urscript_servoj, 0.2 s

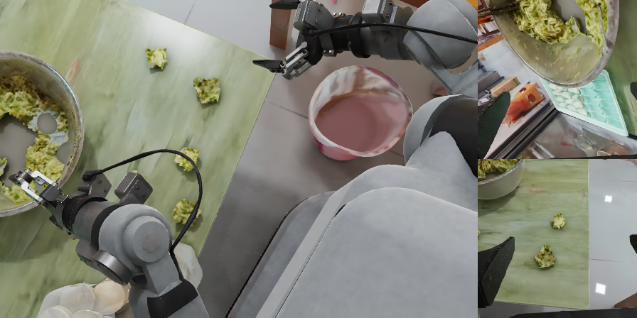R joints -114 77 72 134 19 -29 -41, 306 -321 772, 79 23 -57, 29 -96 1, 100. L joints 62 -83 3 -115 113 22 74, 493 111 712, 75 19 -63, -66 25 -71, 100. Camera 141 11 1707, 9 -14 -99, -85 -53 0
servoj([-1.9955, 1.3397, 1.2619, 2.3473, 0.3355, -0.5053, -0.7157]) # right
rq_move(0) # right
servoj([1.0743, -1.4437, 0.0478, -2.0147, 1.9720, 0.3763, 1.2963]) # left
rq_move(0) # left

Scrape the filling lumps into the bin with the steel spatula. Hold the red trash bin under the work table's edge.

servoj([-2.0366, 1.3472, 1.2261, 2.3279, 0.2826, -0.4568, -0.7166]) # right
rq_move(13) # right
servoj([1.0774, -1.4432, 0.0534, -2.0100, 1.9814, 0.3796, 1.2927]) # left
rq_move(20) # left
